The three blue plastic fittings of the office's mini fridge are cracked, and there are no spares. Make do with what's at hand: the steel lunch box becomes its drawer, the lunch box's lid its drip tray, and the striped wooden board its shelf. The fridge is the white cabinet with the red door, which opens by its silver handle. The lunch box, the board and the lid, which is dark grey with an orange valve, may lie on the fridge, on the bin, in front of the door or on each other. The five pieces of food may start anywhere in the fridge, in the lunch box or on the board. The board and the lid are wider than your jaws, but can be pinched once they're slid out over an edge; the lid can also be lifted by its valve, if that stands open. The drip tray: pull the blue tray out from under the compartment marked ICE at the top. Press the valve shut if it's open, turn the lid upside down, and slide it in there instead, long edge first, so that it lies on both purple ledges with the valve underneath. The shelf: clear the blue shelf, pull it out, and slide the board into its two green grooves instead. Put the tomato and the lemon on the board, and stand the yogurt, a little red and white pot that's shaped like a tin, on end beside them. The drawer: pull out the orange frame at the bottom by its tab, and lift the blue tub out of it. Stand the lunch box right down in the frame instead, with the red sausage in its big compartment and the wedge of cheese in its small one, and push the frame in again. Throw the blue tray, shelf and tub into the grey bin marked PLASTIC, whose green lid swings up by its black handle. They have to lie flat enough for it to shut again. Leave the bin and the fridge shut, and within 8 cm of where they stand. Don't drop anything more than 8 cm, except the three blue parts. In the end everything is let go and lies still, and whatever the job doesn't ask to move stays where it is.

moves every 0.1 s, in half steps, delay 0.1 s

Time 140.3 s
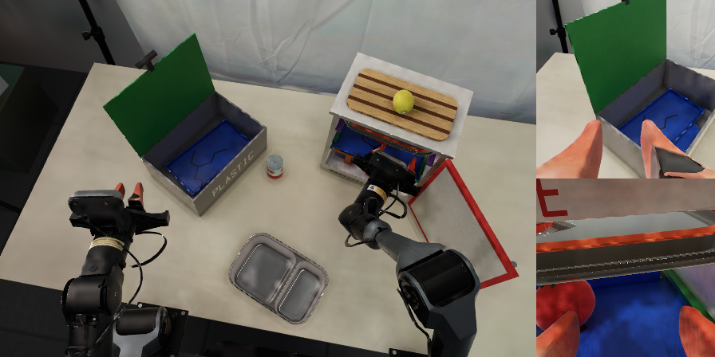C565 R581701368555516582583500444069 L437662330500539592600501500026

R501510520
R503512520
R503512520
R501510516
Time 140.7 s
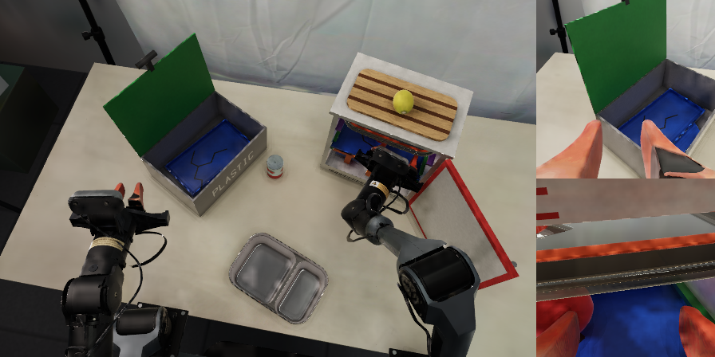C565 R583702371555517582583500444069 L437662330500539592600501500026

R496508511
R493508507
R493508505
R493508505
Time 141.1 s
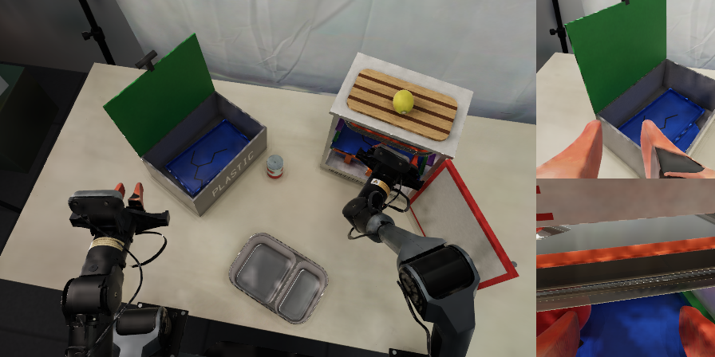C565 R583702372555517582583500444069 L437662330500539592600501500026

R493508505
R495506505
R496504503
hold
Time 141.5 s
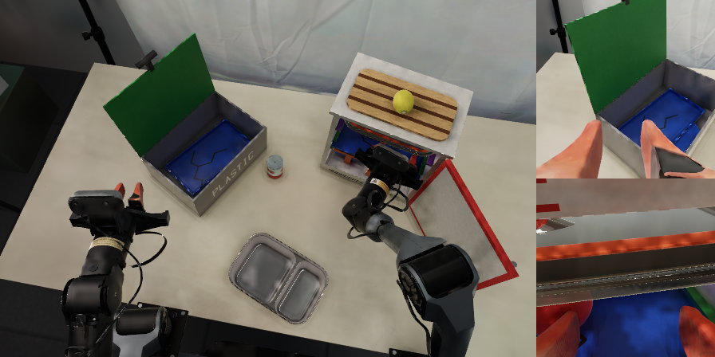C565 R583703372554518582584500445069 L437662330500539592600501500026

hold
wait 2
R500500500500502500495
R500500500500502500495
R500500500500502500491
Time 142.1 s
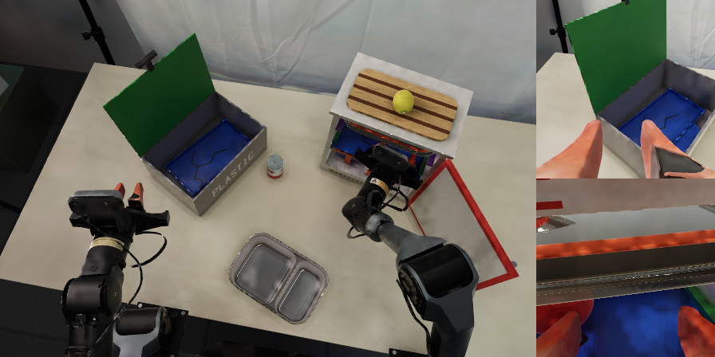C565 R582703373554518582584499445065 L437662330500539592600501500026

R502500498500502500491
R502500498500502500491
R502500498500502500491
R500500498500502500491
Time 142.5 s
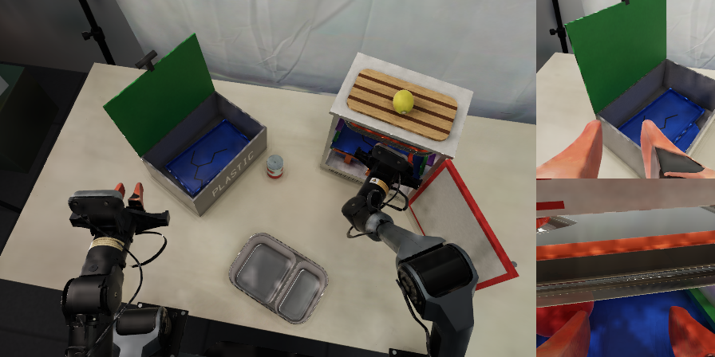C565 R583703373554518582584499445051 L437662330500539592600501500026

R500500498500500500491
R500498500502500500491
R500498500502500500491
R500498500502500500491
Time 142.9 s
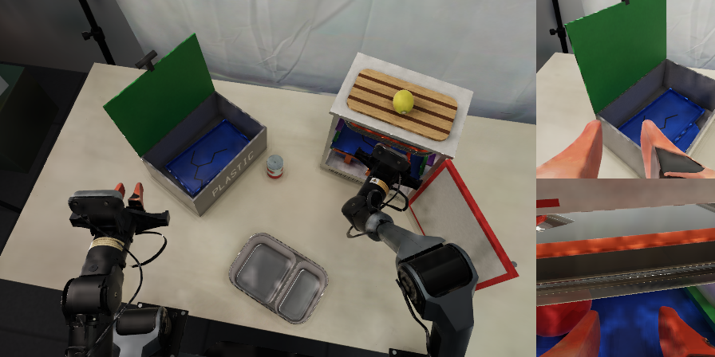C565 R583703372555518582583499444038 L437662330500539592600501500026

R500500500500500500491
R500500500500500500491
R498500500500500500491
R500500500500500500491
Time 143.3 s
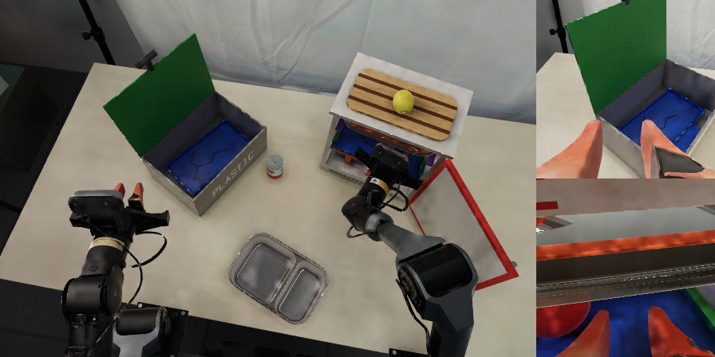C565 R583703372555518582583499444024 L437662330500539592600501500026

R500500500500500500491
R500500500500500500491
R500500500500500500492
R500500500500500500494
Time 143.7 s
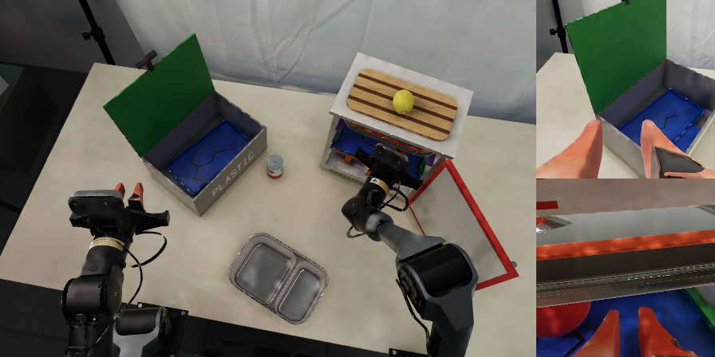C565 R583703372555518582583499444010 L437662330500539592600501500026

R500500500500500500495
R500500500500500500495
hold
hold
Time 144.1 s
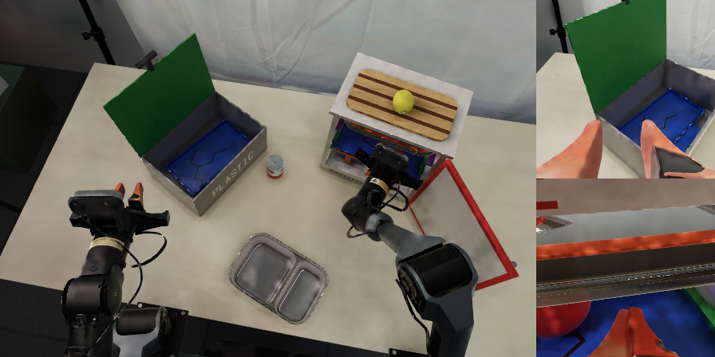C565 R583703372555518582583499444000 L437662330500539592600501500026

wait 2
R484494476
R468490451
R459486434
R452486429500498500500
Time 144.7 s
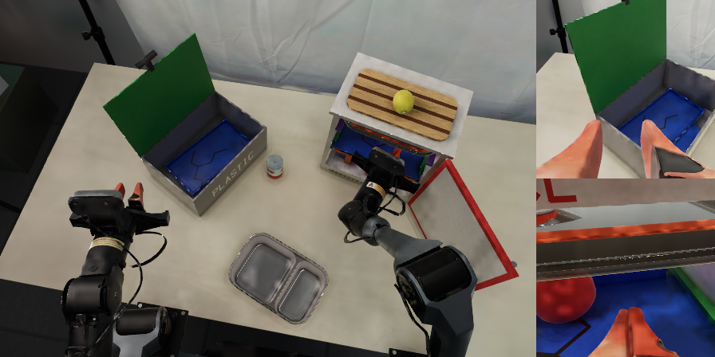C565 R578702367554518582584498445000 L437662330500539592600501500026

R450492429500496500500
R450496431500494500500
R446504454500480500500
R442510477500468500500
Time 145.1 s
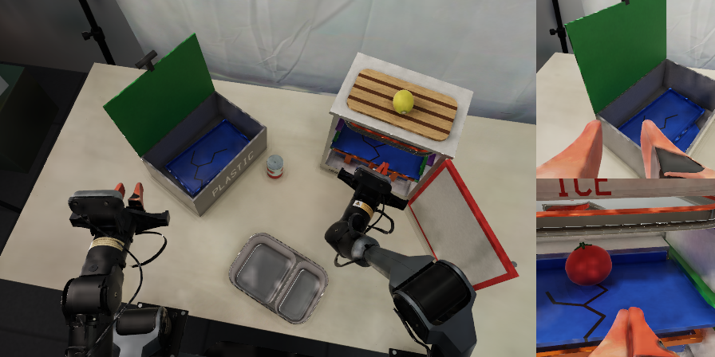C565 R569701357550517585586497450000 L437662330500539592600501500026

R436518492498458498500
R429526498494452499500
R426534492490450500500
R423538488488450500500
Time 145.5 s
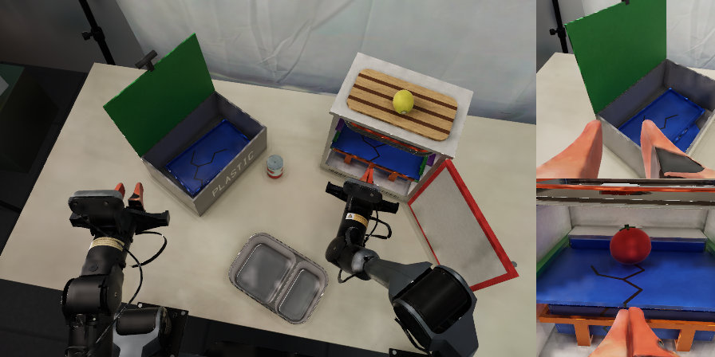C565 R560705356529519594596495471000 L437662330500539592600501500026

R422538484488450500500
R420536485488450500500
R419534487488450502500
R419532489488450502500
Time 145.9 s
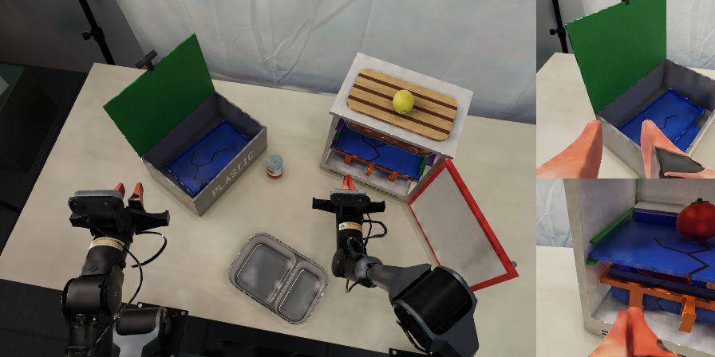C565 R547711355503524597600494499000 L437662330500539592600501500026

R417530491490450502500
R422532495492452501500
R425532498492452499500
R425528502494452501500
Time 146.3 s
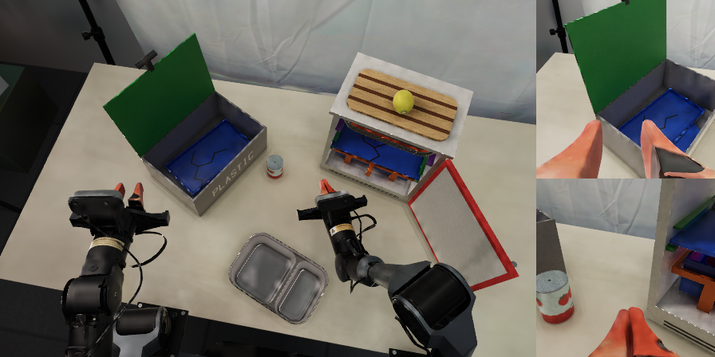C565 R533715354475527593596496527000 L437662330500539592600501500026

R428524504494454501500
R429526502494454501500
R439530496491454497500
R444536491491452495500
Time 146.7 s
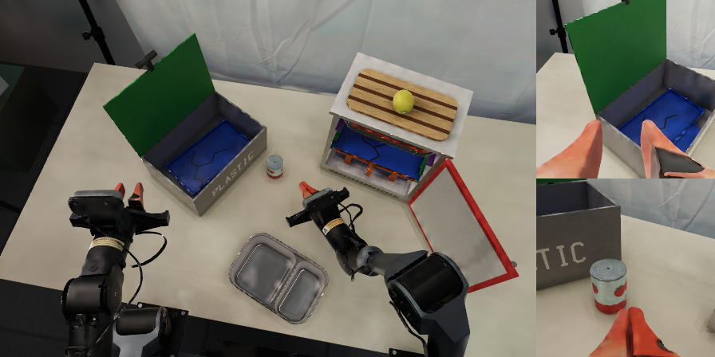C565 R521719355451529582585497552000 L437662330500539592600501500026

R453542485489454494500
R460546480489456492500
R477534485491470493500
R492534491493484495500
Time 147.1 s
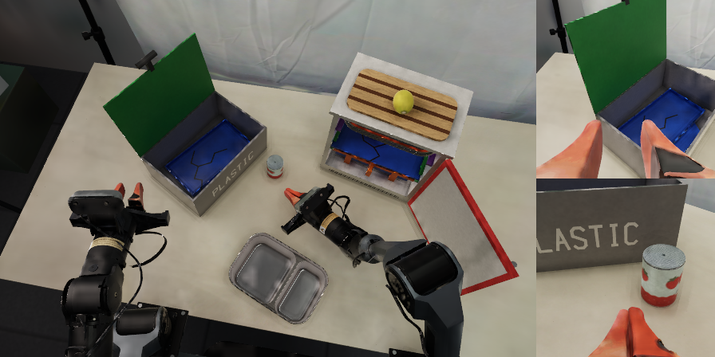C565 R513725352433535565569498572000 L437662330500539592600501500026

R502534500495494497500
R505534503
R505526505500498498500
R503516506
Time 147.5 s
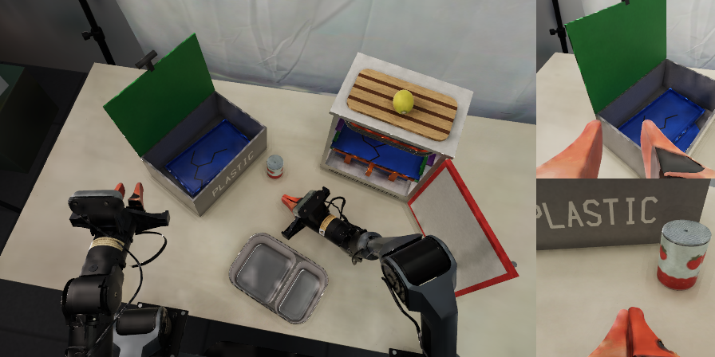C565 R513731351431538562567500574000 L437662330500539592600501500026

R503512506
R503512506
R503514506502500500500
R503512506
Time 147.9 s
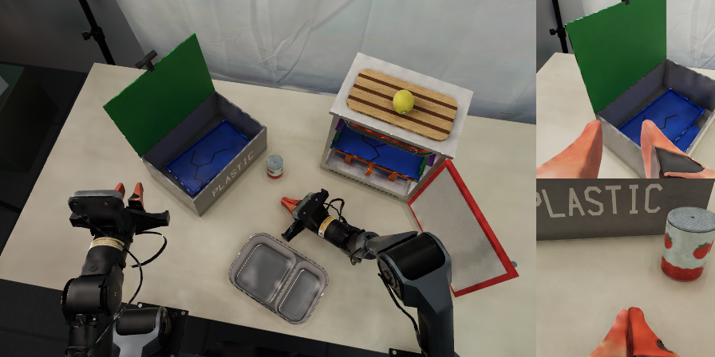C565 R513734350431538561566500575000 L437662330500539592600501500026

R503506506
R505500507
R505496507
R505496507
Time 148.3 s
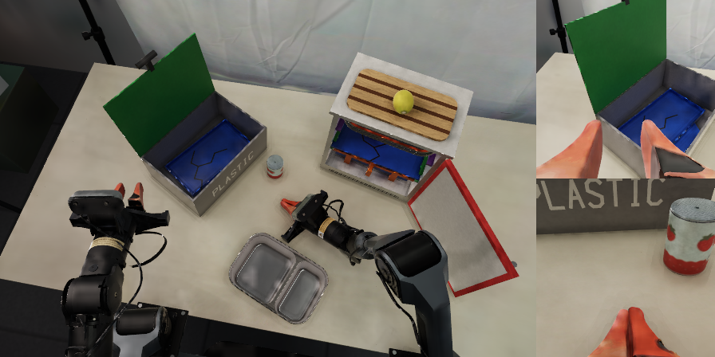C565 R513735350431538561566500575000 L437662330500539592600501500026

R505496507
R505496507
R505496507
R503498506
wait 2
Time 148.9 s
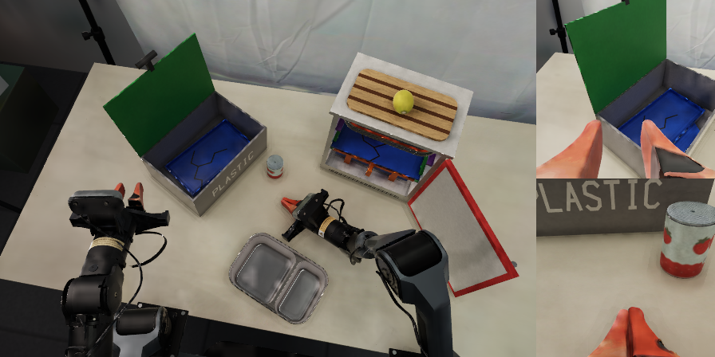C565 R513735351431538561566499575000 L437662330500539592600501500026

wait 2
R515474506502506498500 L520500511501508494506
R530448511505514495500 L542498519502516489506
R543428513507520493500 L557496529504522485500
R536446508505516493500 L544498523504518487500
